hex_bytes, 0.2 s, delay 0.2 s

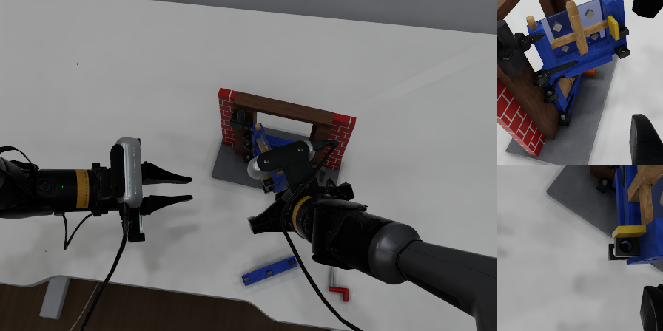R 57 745 267, -18 86 48, 94 0 35, 0. L -97 736 279, 90 41 17, 8 22 -97, 19. Camera 886, 0 92 40, 100 0 0

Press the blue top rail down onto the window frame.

6FD87D80C7C4744567FFF800800800800800800CDC
